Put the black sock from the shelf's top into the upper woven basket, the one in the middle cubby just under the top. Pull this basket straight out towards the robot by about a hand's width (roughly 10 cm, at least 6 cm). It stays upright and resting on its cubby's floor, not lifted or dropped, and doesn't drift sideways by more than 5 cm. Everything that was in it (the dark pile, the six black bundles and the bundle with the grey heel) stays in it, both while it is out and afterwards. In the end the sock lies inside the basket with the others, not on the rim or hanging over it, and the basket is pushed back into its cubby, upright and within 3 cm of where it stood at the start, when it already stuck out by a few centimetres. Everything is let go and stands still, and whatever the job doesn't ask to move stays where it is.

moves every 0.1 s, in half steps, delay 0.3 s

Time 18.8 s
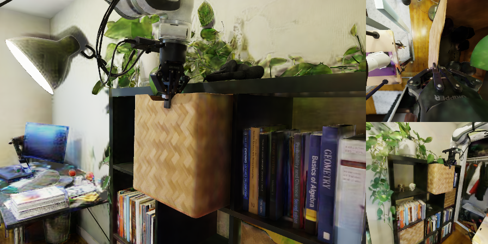C504 R490504426492599509571499571006e412440332

R498500500498500502540
R500484500498500500540
R499478496498502502540
R500464490494496501540
R504450486494490499540
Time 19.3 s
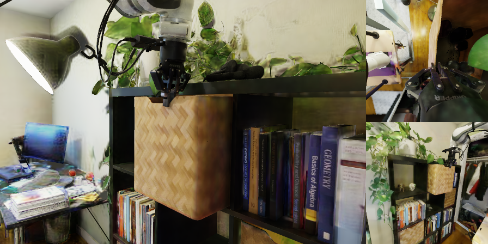C504 R490501427493599511570497571027e413440332

R516450486493476493540
R527454484494464487532
R535464485493456483523
R537470486493452483513
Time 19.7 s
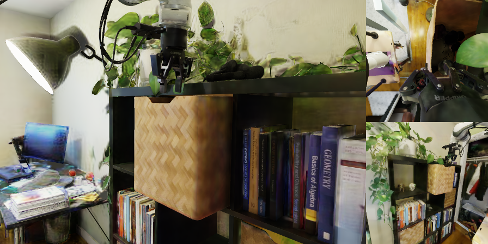C504 R492489428497599513566492575069e414440333

R537474486493450481500
R536474488493448481500
R536474488493448481500
R538472492493448479500
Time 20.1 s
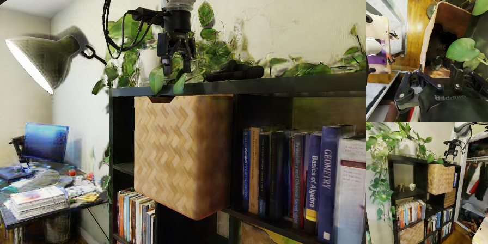C504 R498480428505599515548485587087e415440333

R539474494493448479500
R543476499494448477500
R546482503494448477500
R548486506494448477500
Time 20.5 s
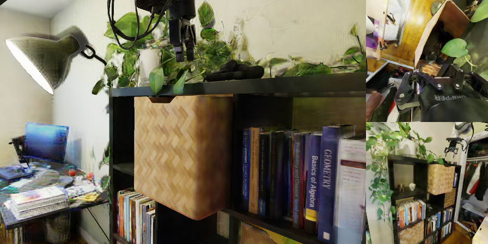C504 R504471427513598517524480595087e416440333

R549492510491448478500
R553494512491448478500
R554498517489446478500
R555502521489446478500
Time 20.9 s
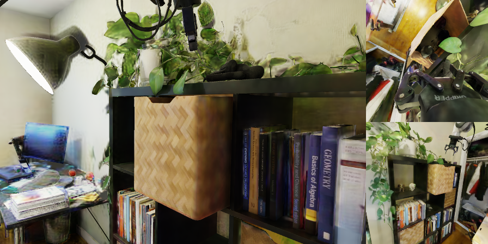C504 R510465428519596521501479598087e418440334

R555506523487446478500
R557510525487448478500
R558512527487448478500
R556514529487448480500
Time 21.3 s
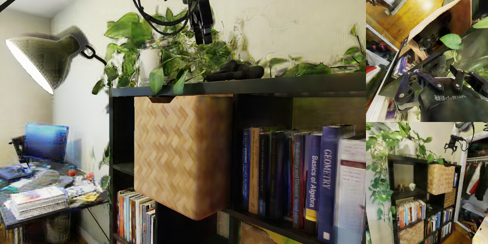C504 R518461431525594525472482594087e422441335

R543518521488460484500
R539520520488464486500
R534520517488468486500
R532518517488468486500
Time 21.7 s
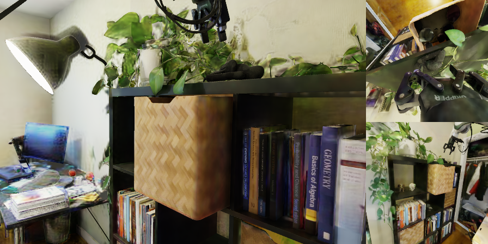C504 R525459435527592528451488586087e426442338

R528520515490472488500
R524520512489476490500
R522522512491478491500
R522522512491478491500
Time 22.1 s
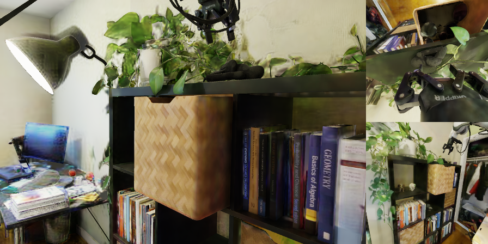C504 R529458437529591530440493580087e430442339

R522522512491480491500
R521522509491482493500
R515524506491486494500
R509524506493490495500
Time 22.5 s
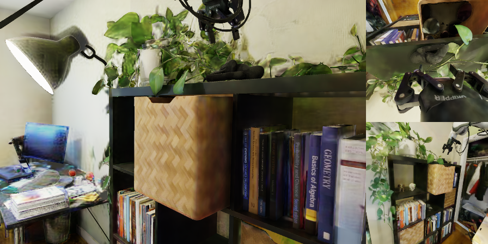C504 R531457438529590531434495575087e432443340

R506526503492492497500
R504526501492494497500
R504526501492494497500
R504526501492494497500
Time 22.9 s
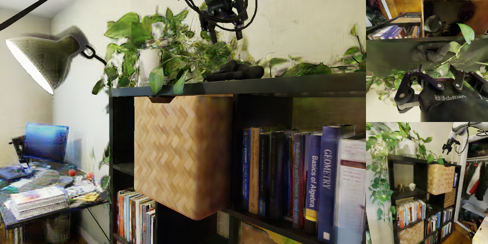C504 R533457439530590532431497573087e433443341

R502526500492496499500
R500520498
R498514498
R497506495
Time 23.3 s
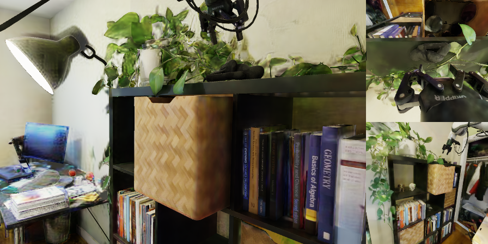C504 R533459440530590531430499571087e433443341

R497502495
R497498495
R497498495
R497498495
